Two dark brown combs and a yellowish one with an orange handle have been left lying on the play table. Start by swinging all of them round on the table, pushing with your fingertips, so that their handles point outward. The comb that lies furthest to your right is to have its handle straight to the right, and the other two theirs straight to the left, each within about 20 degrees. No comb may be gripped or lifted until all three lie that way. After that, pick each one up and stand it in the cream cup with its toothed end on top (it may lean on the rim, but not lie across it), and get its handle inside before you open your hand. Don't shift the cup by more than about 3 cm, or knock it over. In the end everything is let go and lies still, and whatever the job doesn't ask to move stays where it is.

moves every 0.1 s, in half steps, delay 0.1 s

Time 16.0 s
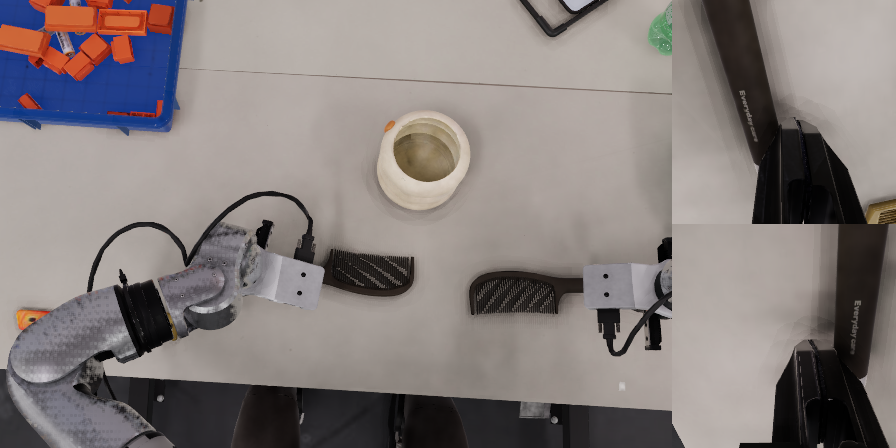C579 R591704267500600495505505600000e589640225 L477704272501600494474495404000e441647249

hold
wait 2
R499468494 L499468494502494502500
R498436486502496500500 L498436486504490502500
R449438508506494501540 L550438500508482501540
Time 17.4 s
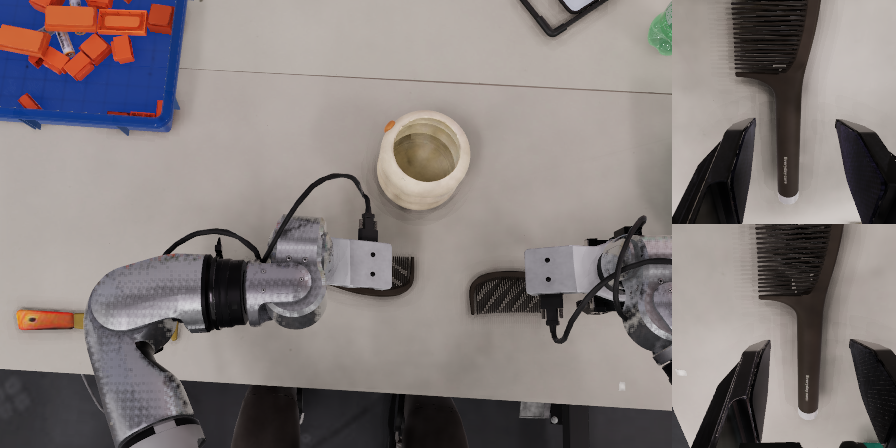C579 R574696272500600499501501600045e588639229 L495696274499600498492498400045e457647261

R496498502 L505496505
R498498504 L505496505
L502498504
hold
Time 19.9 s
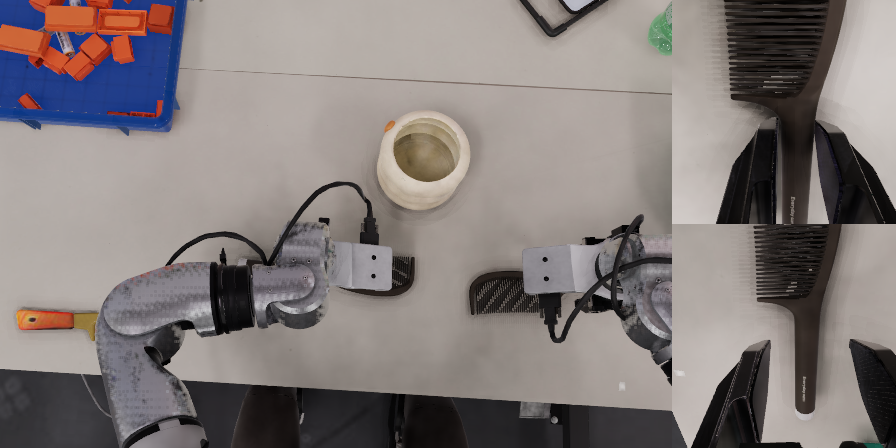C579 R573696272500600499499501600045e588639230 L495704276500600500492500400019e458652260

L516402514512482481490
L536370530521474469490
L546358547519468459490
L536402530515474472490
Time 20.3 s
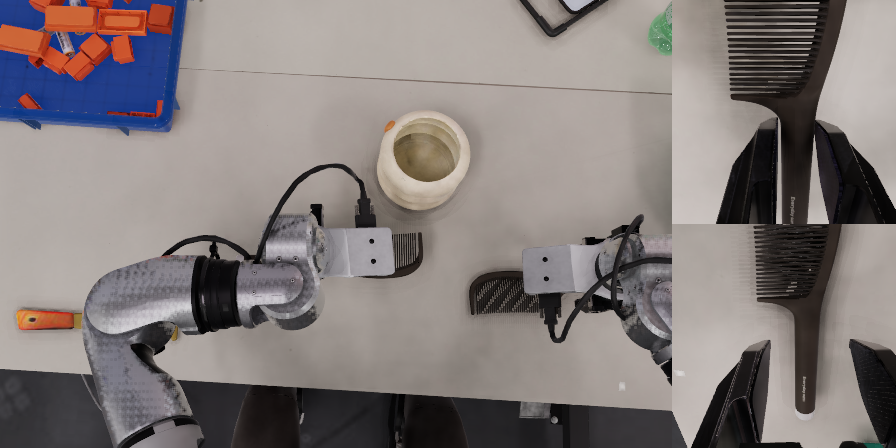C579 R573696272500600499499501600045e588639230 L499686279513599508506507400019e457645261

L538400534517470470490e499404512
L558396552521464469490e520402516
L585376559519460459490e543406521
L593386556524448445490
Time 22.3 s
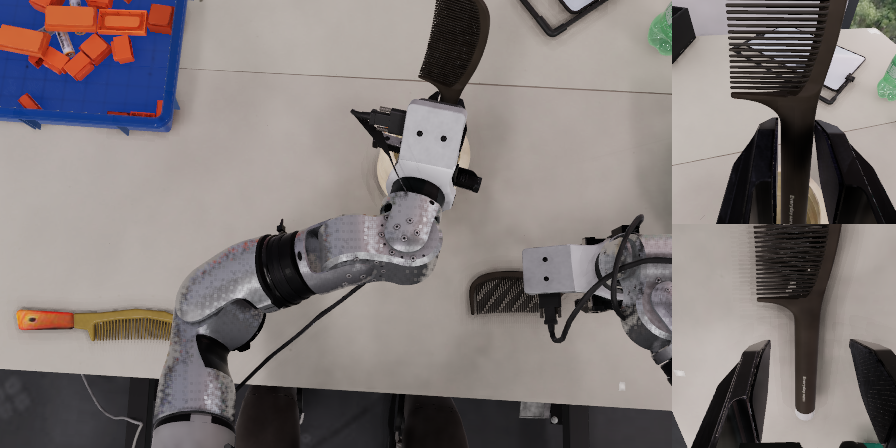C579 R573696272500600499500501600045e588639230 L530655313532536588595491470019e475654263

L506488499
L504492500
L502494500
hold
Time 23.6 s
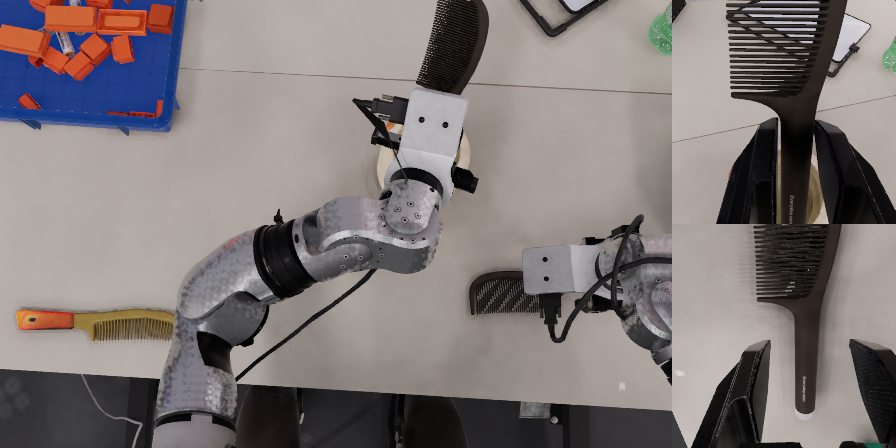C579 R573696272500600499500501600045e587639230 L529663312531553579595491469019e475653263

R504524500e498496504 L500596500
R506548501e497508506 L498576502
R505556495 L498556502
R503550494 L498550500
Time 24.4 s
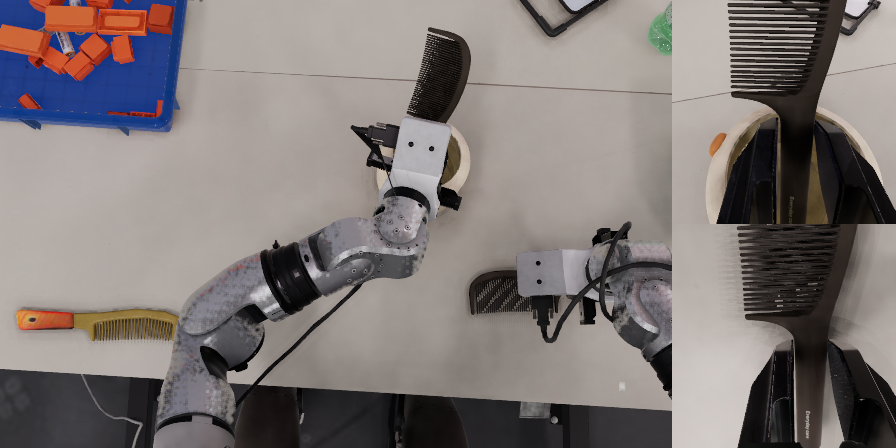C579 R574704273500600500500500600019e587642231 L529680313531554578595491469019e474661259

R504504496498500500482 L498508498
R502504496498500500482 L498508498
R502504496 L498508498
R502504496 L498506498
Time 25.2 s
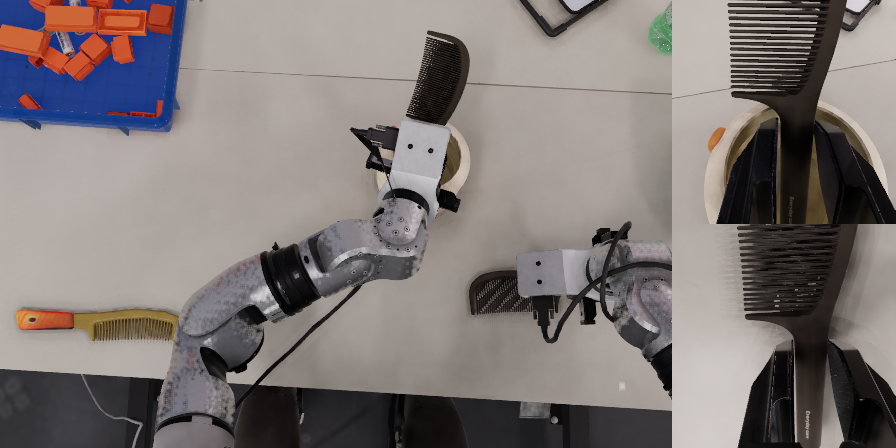C579 R574704273500600500499500600019e587642231 L529681312531554578595491469019e474661259

hold
hold
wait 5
L500498500500500500517
L500498500500500500517
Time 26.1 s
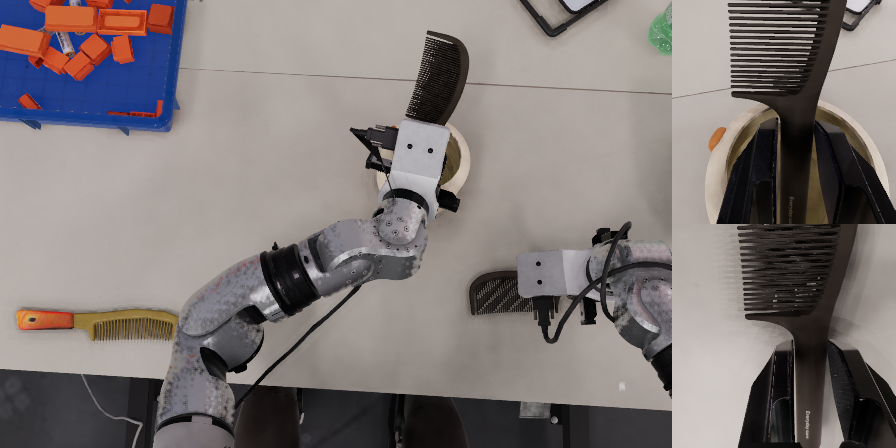C579 R574704273500600500499500600019e587642231 L529681312531554578595491469020e474661259

L502498500500500500514
hold
hold
hold
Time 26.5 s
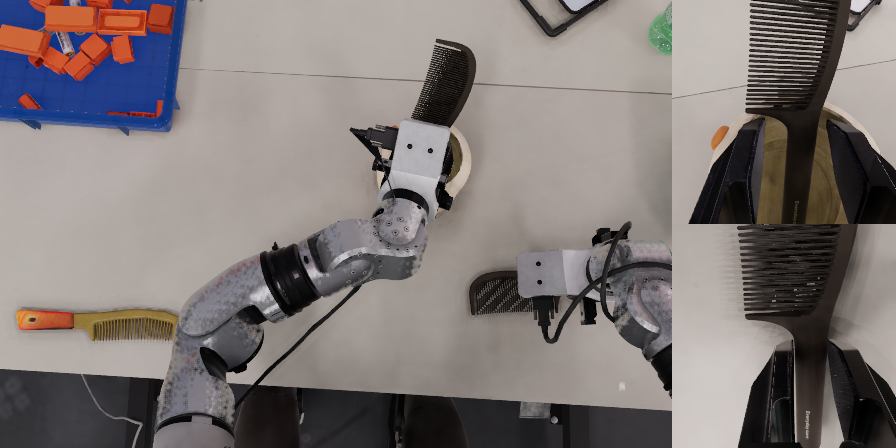C579 R574704273500600500499500600019e587642231 L529681312531554578595491469034e473662258

hold
L491492477
L481484454
R500474498502504504490 L459480426496508504525
R498446500505508507490 L440482416495516509525
R480418518517520528490 L408498420486532520514
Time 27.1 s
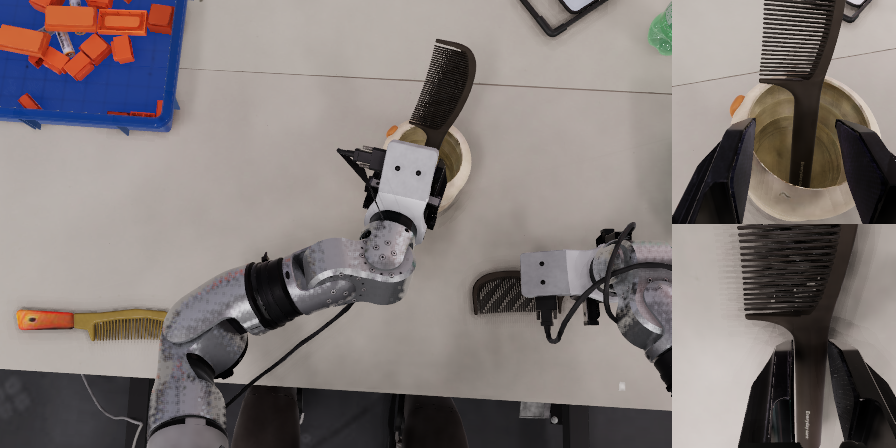C579 R576702271500600499503501600019e588640229 L522679303530556577594495467057e465662256

R456404539531530545490 L391512424479544529500
R446400557541542560490 L377524428474550535500
R439400563544548565490 L382528423472554533500
R432398572546550569490 L379530426472554535500
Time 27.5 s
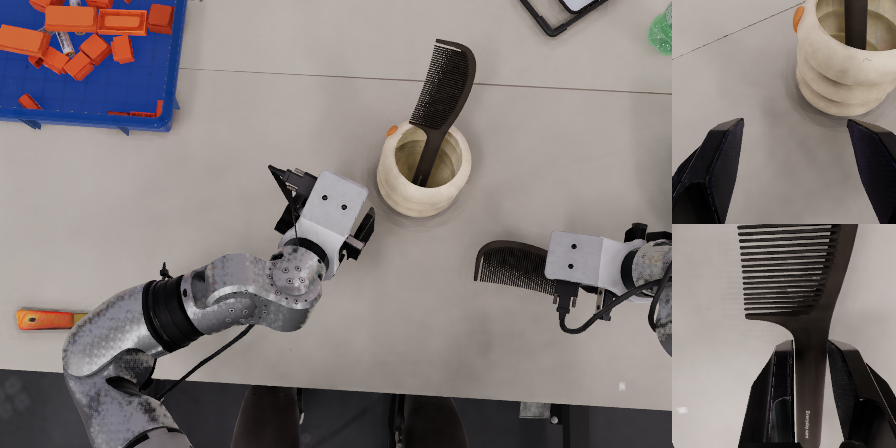C579 R571690276478596517524489597019e590636224 L502681293534569563585507447058e447655250

R428394577548550569490 L375528430474554535500e423426422
R415390584548550569490 L370526437476552537500e440418418
R408386589548550569490 L365522443478550537500
R402390590548550569490 L361518450480550539500
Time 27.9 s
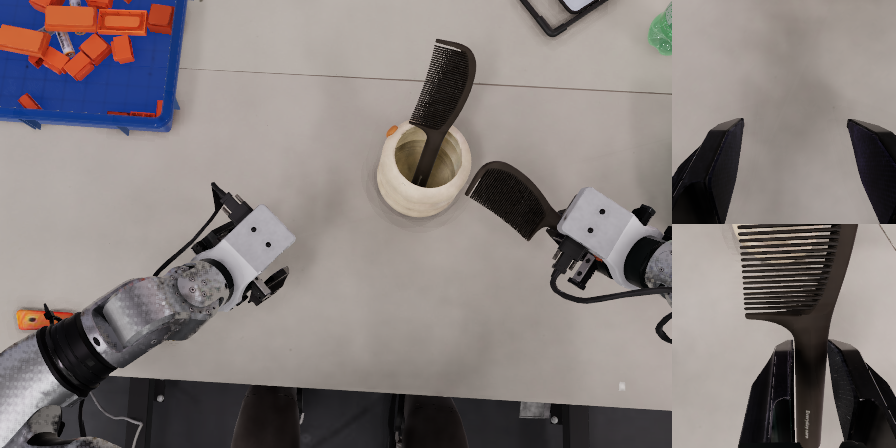C579 R557674291454570555563482576019e590638222 L476688278531588535559511420058e433638235

R405396584546550567490 L369518451482552536500
R405398582544548565490 L370520453482554534500
R407398583543548561490 L369524449480554535500
R423414569536538548490e441574563 L369526447478550533500
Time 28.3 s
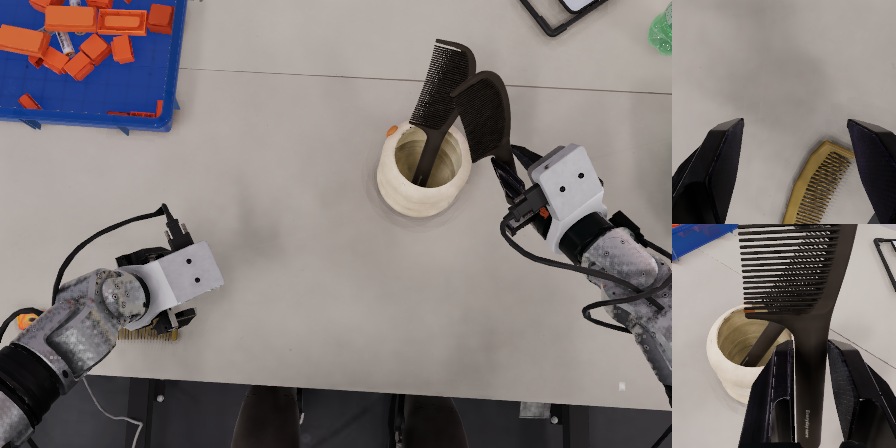C579 R540661306454535582587497550019e585649229 L454692269519597515528510405058e433620228

R444426553530530535490e442554553 L363528444478546535500
R477452529518518516490 L381524449480536533500
R496462517515510506490 L400518457483528528500
R503474506510502501490 L438510473490514517500
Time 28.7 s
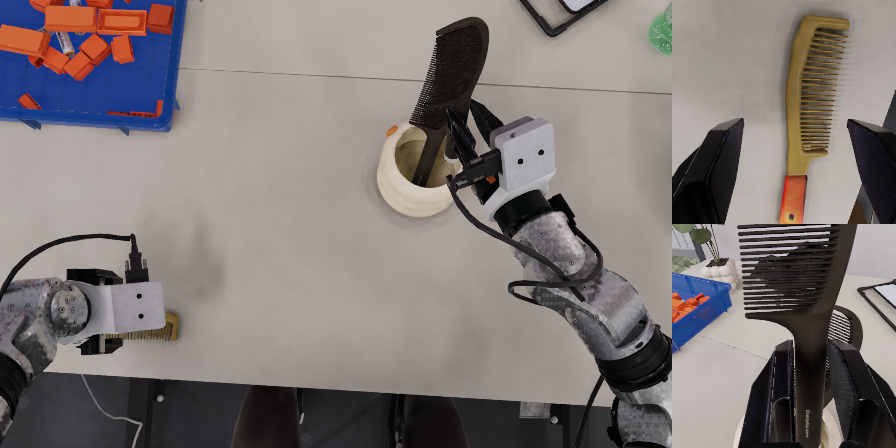C579 R533655312462521590592505538019e578657236 L436696262505600503503503400058e434617228

R498474502508500503490 L462504482493504511500
R496476500506498503490 L477502489495498507500
R496478500506498503490 L479502490497496506500
R496478500506498501490 L481502492497496506500
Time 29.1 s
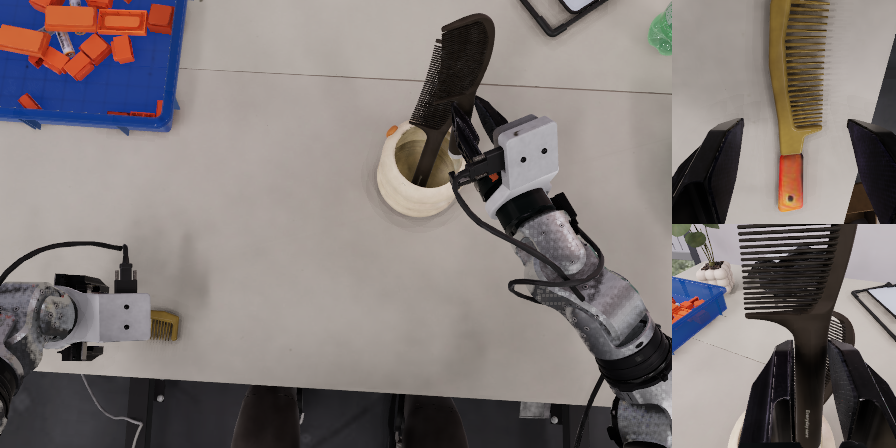C579 R533654313462520590593505538019e578657236 L434696261503600501499502400058e434617228

R496484500 L481502492497496506500
R496490498 L485500494498496504500
R498496498 L490498497
L496500496
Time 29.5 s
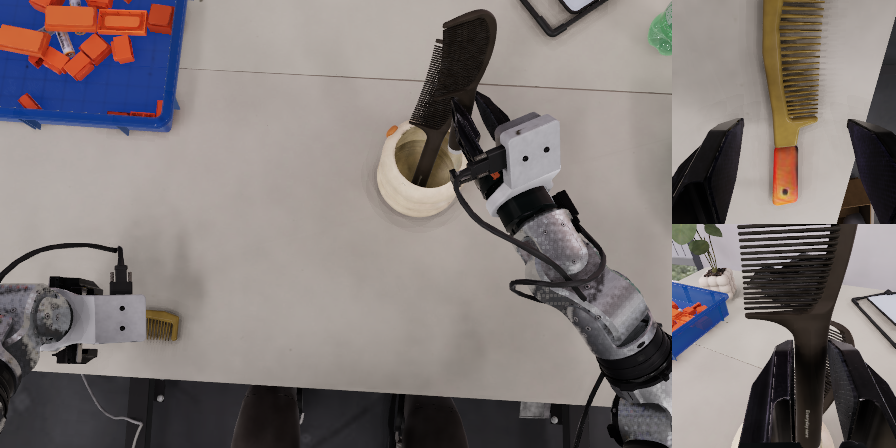C579 R533652313461518591592504538019e578657236 L432696259501600500500500400058e434617228

hold
hold
hold
R501526492
R502550484
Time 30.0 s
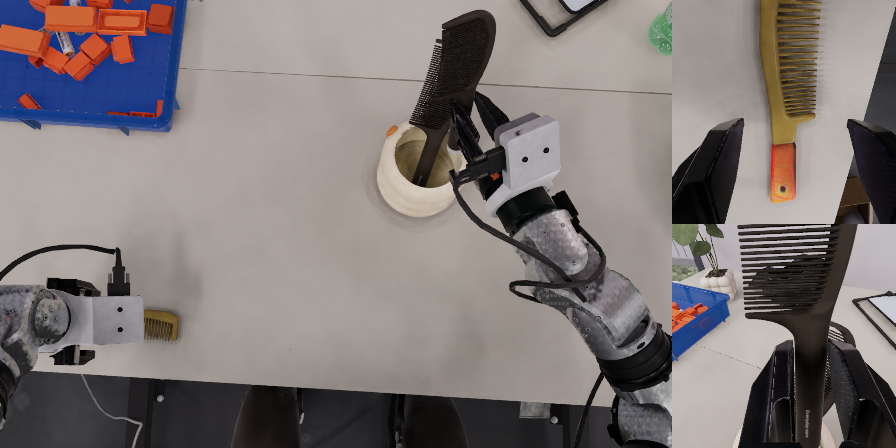C579 R533653312462518591592505538019e578658235 L431697259500600500501500400058e434617229

R500580486
R495596493
R496588498 L498524500
R500580500 L498546500
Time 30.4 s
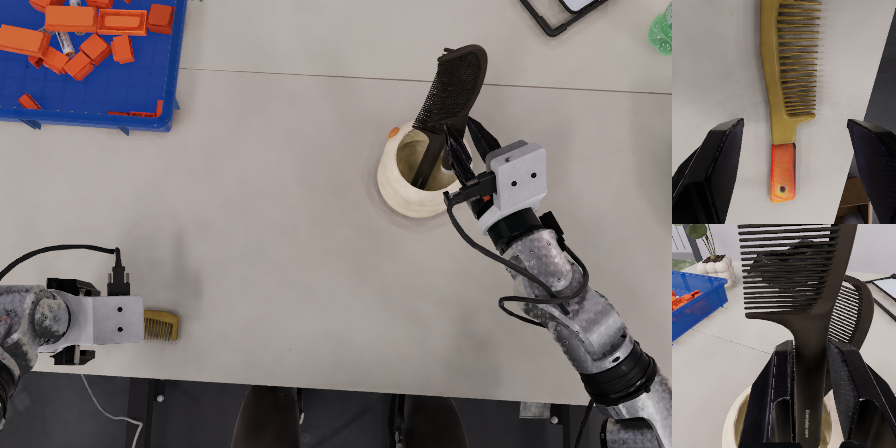C579 R533668310462518591592506538019e577664230 L432698259501600500502500400058e434619228

R498560500 L496552504
R498554498 L493538507
R498536498 L493520507500502504460
R498522496 L495506507500502504460
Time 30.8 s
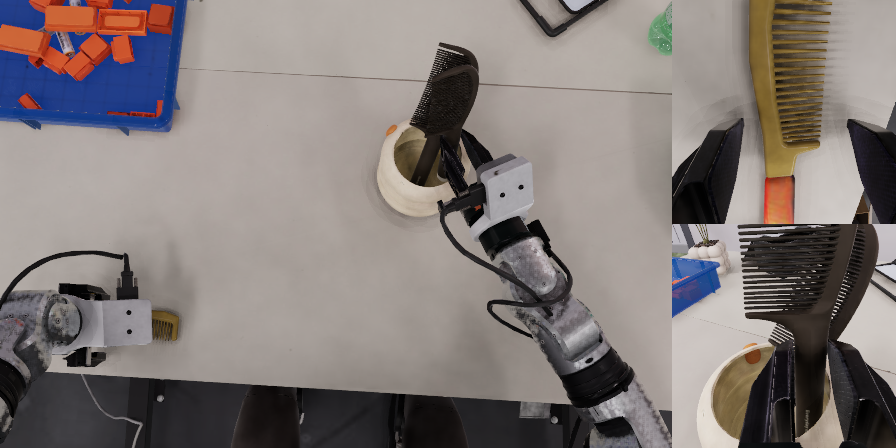C579 R533675311462517591592504538019e575667228 L431705260502600501502501400045e431625228

R496512496 L500502500498502502460
R495510495 L500502498498502500466
R495510495 L502502498500502500466
R495510495 L502502498500502500466
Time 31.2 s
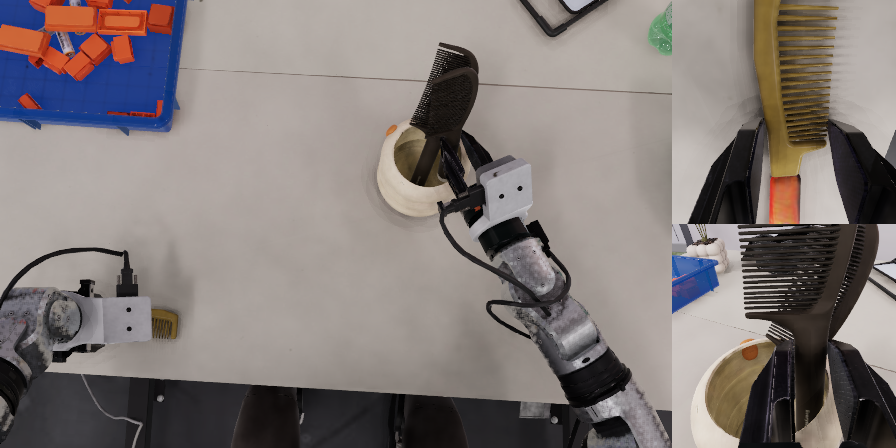C579 R533676311462517591592504538018e574668228 L431705260501600500501500400035e431626228

R496508496
R496504498
hold
hold
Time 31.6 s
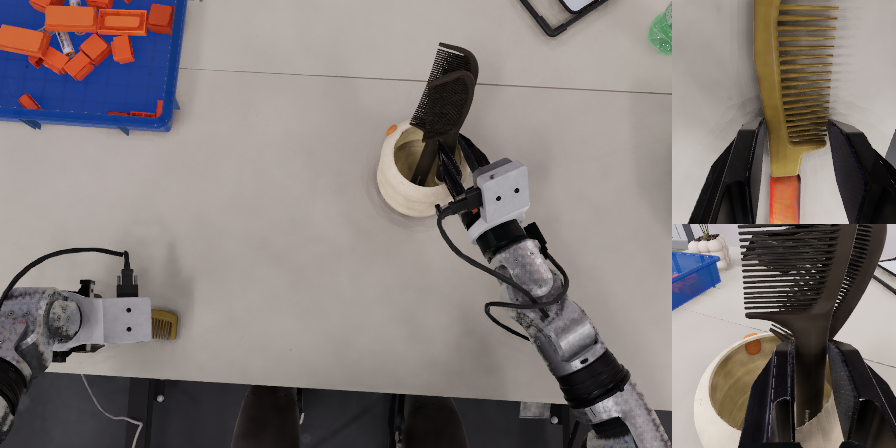C579 R533677310461518591592504539018e574668227 L431705260501600501501501400035e431625228

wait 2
R500500500500500502517 L502474500500498496490
R502500500500500500517 L504446502503494492490
R511492477500500500514 L547422521509488473490
R522482451 L590418546515480456490
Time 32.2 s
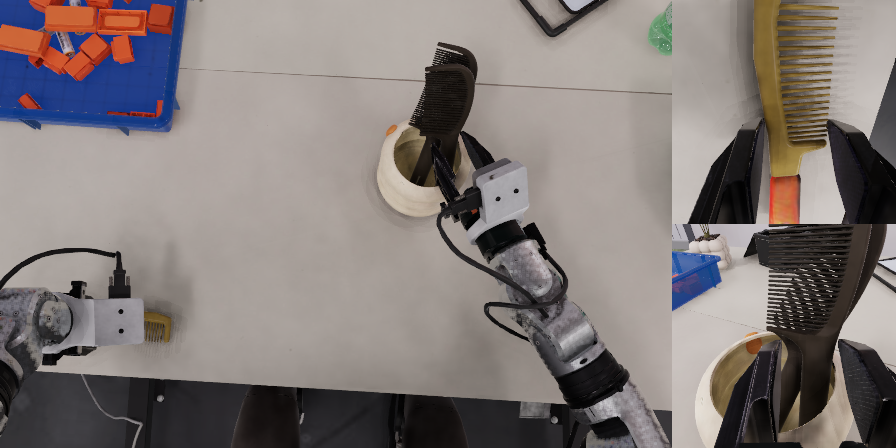C579 R533677309461518590592504539034e576667225 L431698260503600501503501400035e433620228

R542468425500494502540 L626424560518476444490
R555458415498488504540 L635428567518474444490
R577456415497476508536 L643428572520474443490
R589450419497466512517 L642428574520474445490
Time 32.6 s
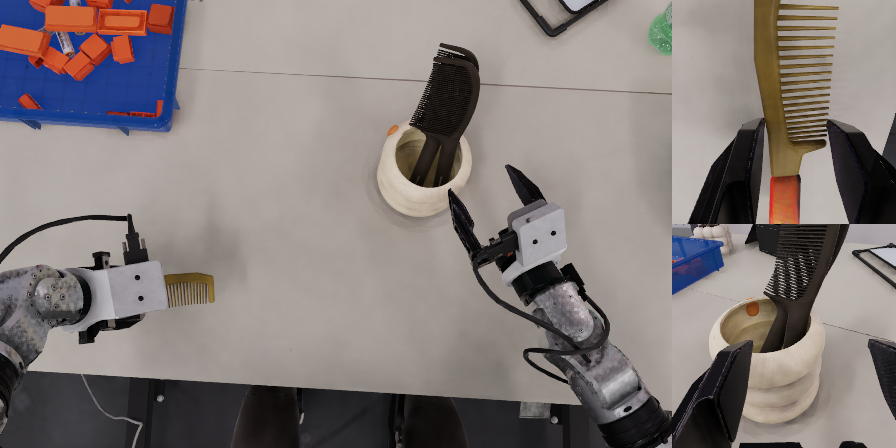C579 R544675294456523587590505544077e584660213 L453686270533594513519507402035e435616228

R582454440501470512506 L642426574520474445490e476544499
R570456460503476510500 L640422576522474445490e469576508
R540468481505488507500 L638422575520474447490
R524480495 L629428568516474450490
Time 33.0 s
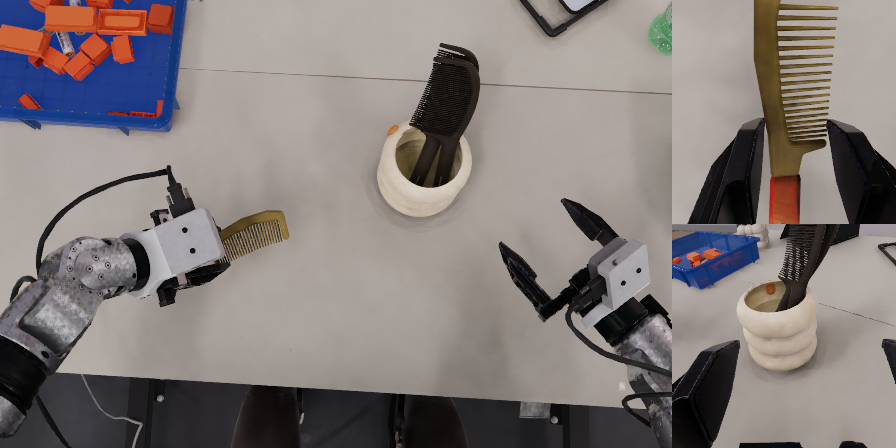C579 R555671285441522578581510558082e589651204 L477675282559575529536508407035e432626231

R508488503 L627424568519474452490
R508494503 L622426566517474454490
R508496503 L624426566517474452490
R508496501 L622430564517474452490
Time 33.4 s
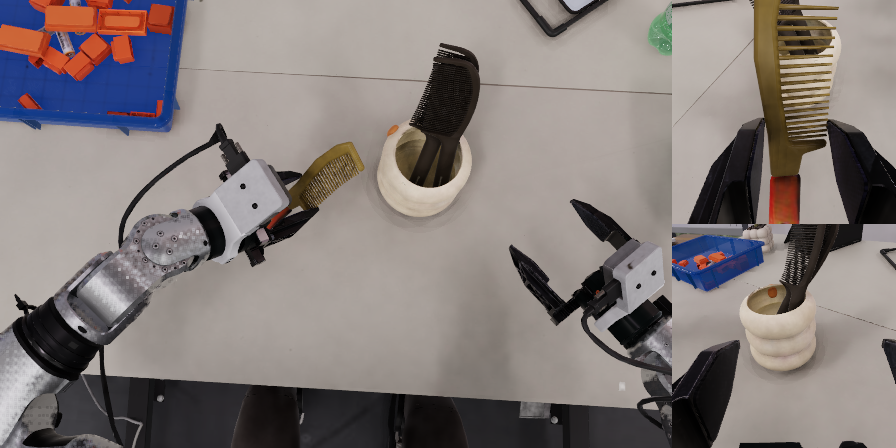C579 R556670285441520578580510558082e589649203 L501663294573551545551503414035e437644242

R506498501 L617430567517474452490e587572574
R504498500 L612428565519474454490e600562565
L587436556518478462490
L562442549517480472490
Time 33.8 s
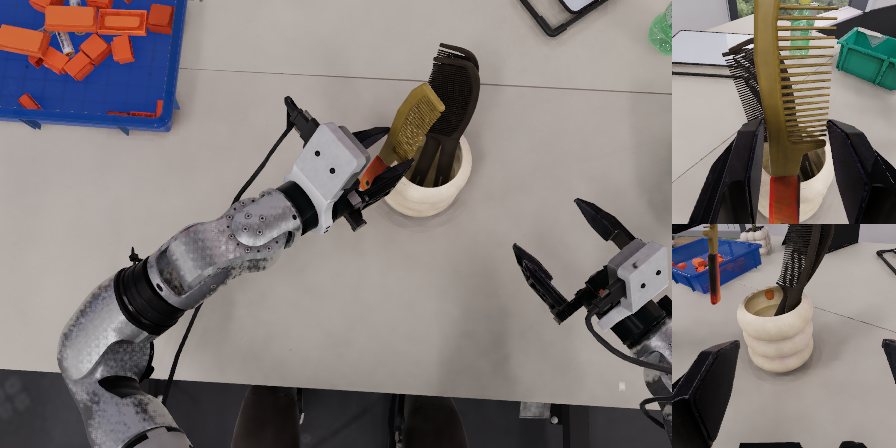C579 R556669285441520579581510558082e589649203 L522654304577527558562492422035e450656253

L532458531512488484490
L516466514509496491490
L503474506507498495490
L504472502507500495490
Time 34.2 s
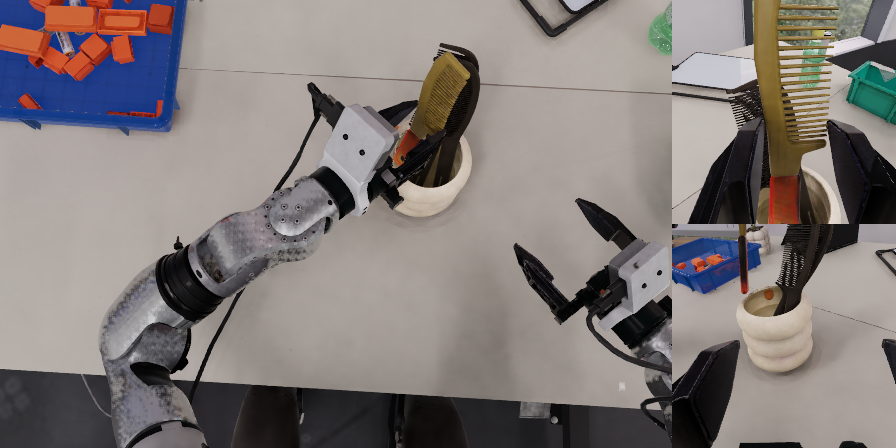C579 R556669285442520579581510558082e590649203 L525653308575522563566491425035e456658256

L504472502507500495490
L506472499507502495490
L504476500507502495490
L504482500
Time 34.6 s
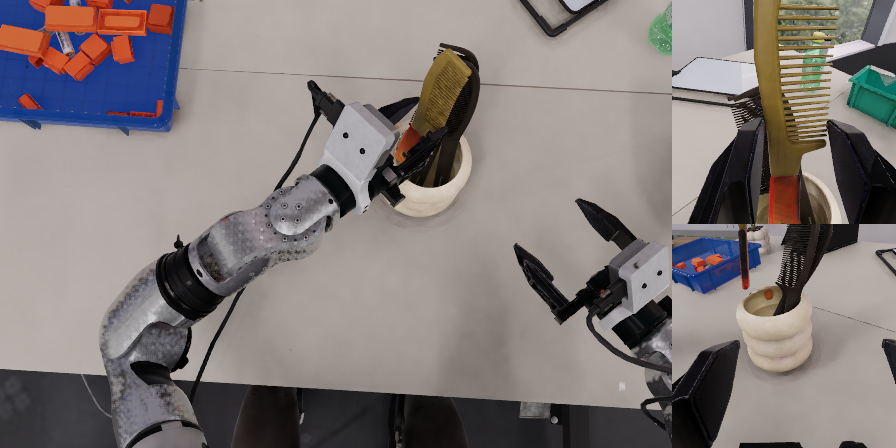C579 R557669285442520579581510558082e590649203 L525651308575520563566492425035e456658256

L502488500
L500494500
L500498498
hold
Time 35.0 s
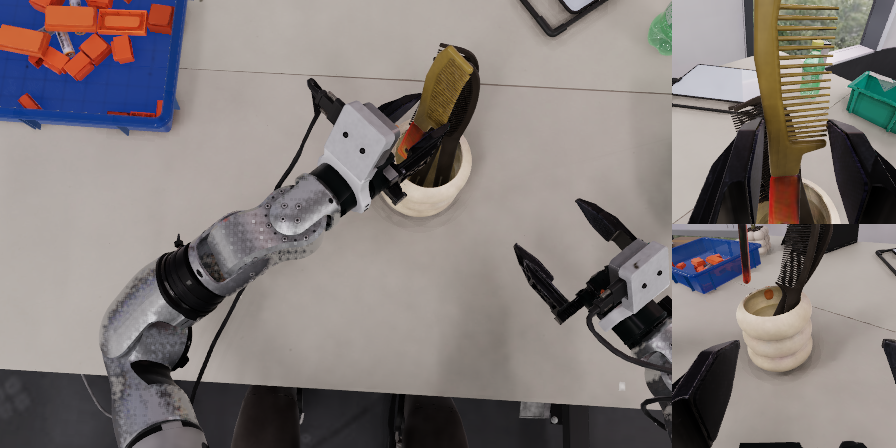C579 R557669285442520579581510558082e590649203 L526649308575518563565492425035e456657256

hold
hold
hold
L496532504
L495562507
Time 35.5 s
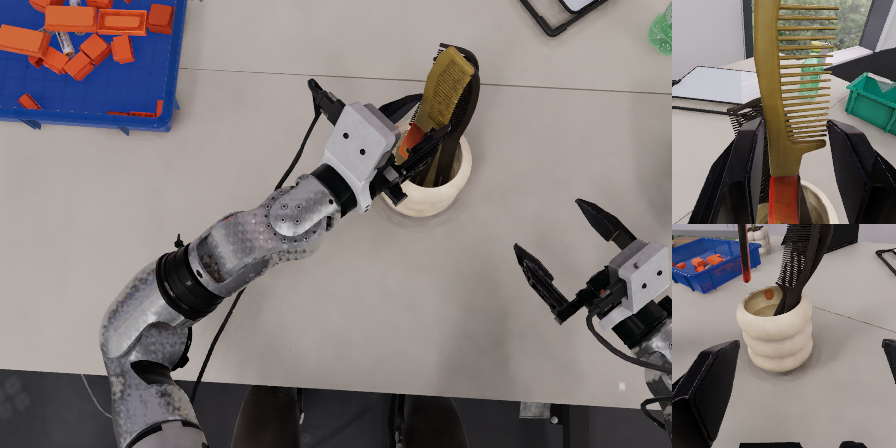C579 R556669285442520579581510558082e590649203 L526650308575517563565492425035e456659255

L499594506
L502606502
L504596500
L504578498
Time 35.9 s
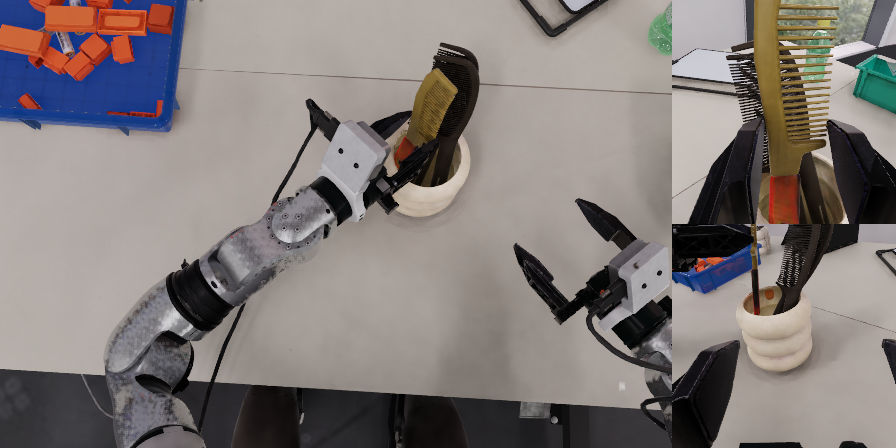C579 R556669285441520579581510558082e590649203 L525667309575518564566491425035e456665251

L504560498
L504552498
L504532496
L504518496
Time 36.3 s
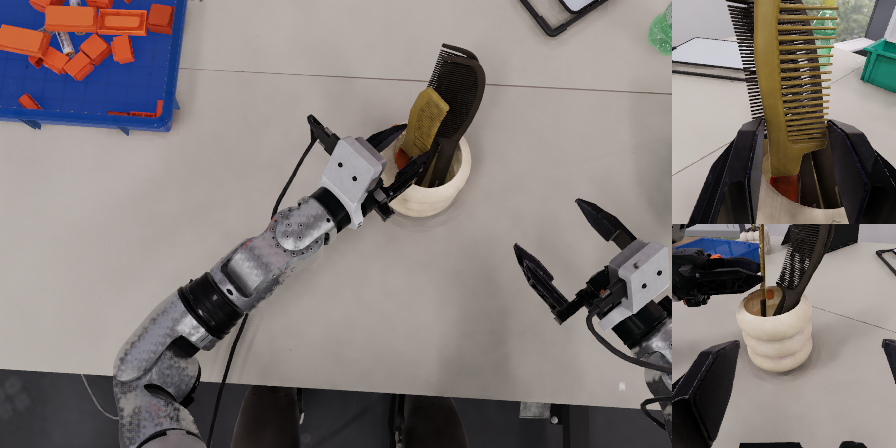C579 R556669285441520579581510558082e590649203 L525675309575517564566492425035e457668248

L503510494
L504508496
L505508493
L505508493
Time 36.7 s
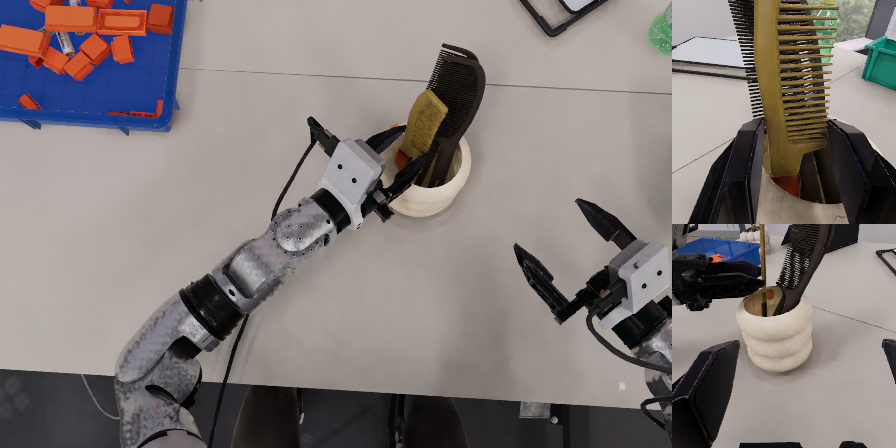C579 R556669285441520579581510558082e590649203 L525675309575517564566493425035e457668248

L504504496
L502502498
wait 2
L502500498498500500516
L502500500498500500516
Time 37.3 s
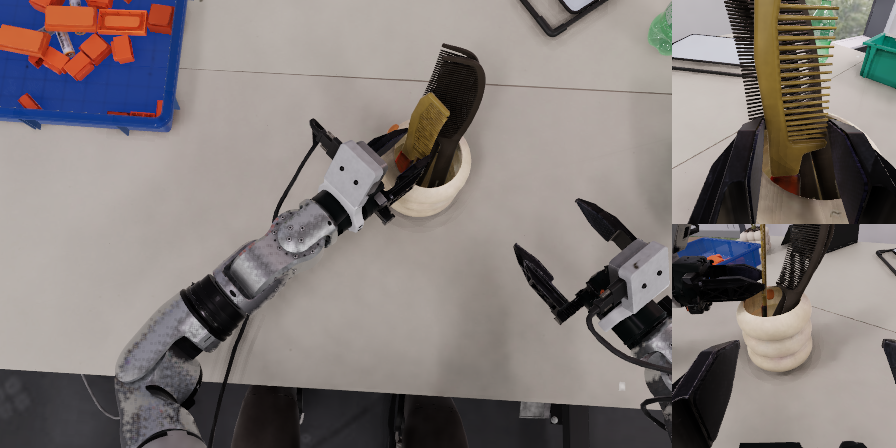C579 R556669285441520579581510558082e590649203 L525676308575518564565493425035e457668248

L500500500498500500514
L500498500
hold
hold
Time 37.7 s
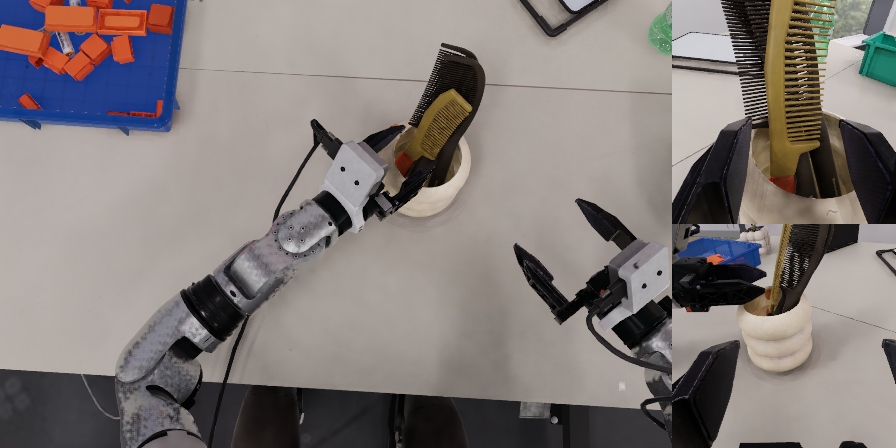C579 R556669285441520579581510558082e590649203 L525676308575519563565492425049e456668247

hold
L478490482
L456480465
L424472448500500500534
L408464440498500498534
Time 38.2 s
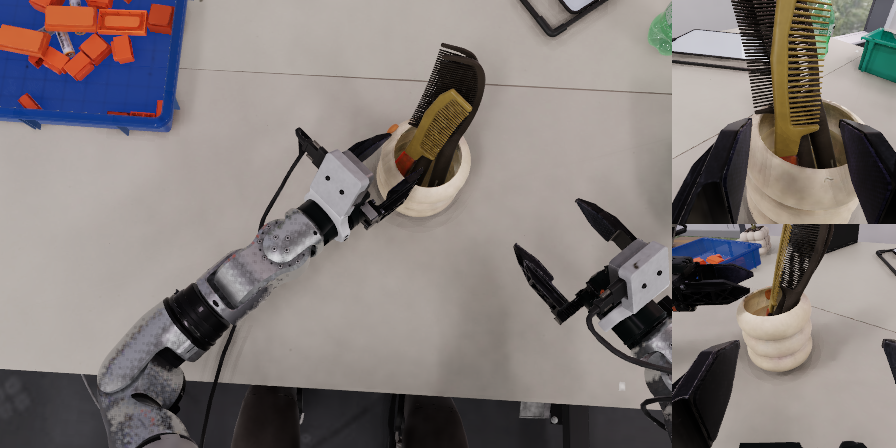C579 R556669285441520579581510558082e590649203 L518675303575520563566493425062e449666243

L387462445492500499521
L379460448490502497500
L395462464492502497500
L421462475495502495500
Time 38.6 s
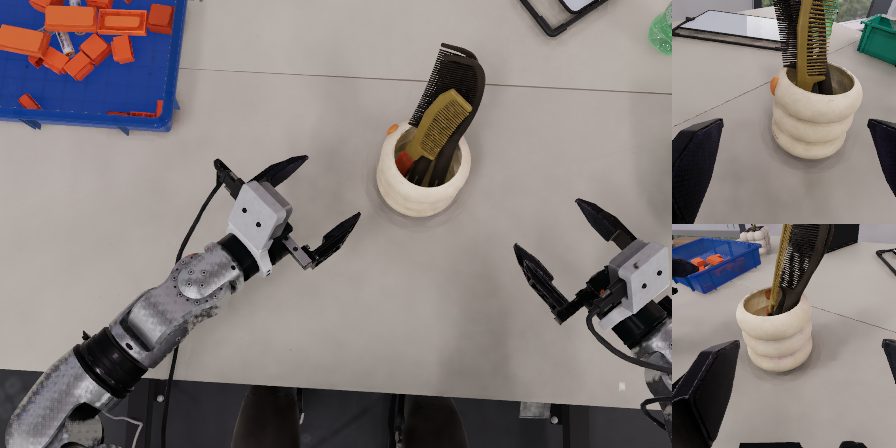C579 R556669285441520579581510558082e590649203 L496672294574528562566489426082e435657232

L459470491501500494500
L480482500e494494485
L495490505
L494500503
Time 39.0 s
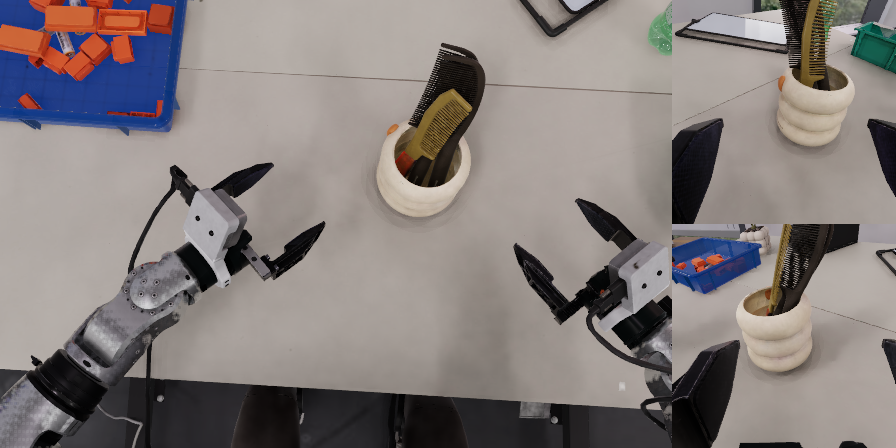C579 R556669285441520579581510558082e590649203 L492668292575524561565486425082e431652227

L492504501
L492504501
L494502501
L496502502
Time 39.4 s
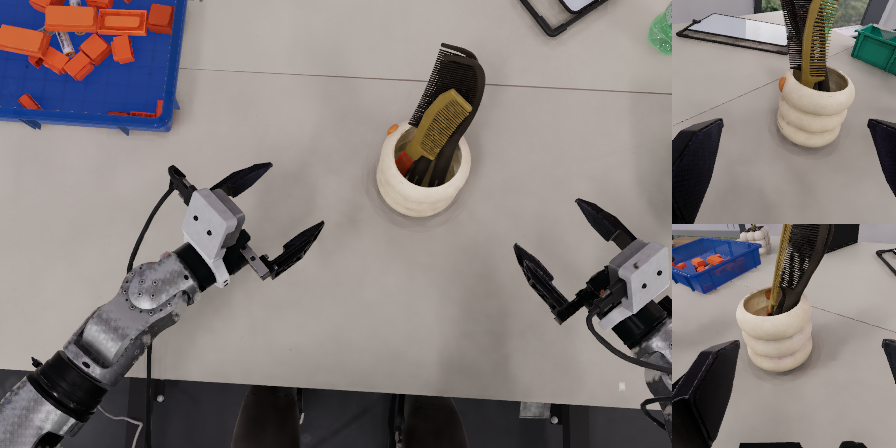C579 R556669285441520579581510558082e590649203 L492668292575525562565487426082e431652226

hold
hold
hold
hold
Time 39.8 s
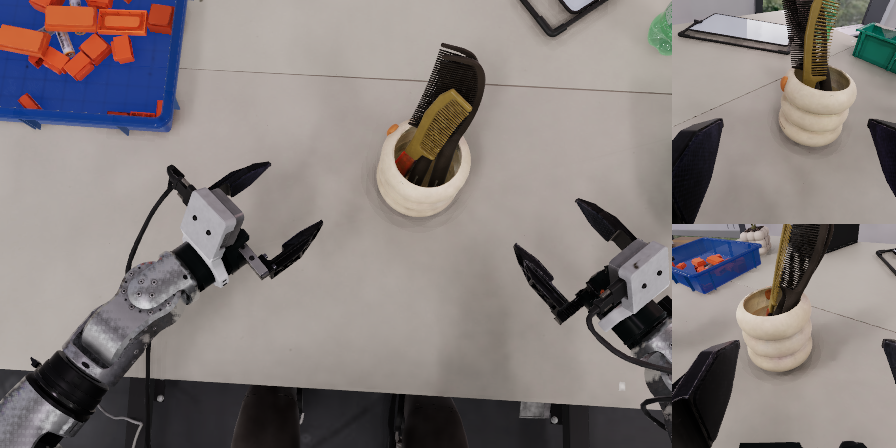C579 R556669285441520579581510558082e590649203 L491668292575525562566487426082e431652226

hold
hold
hold
hold
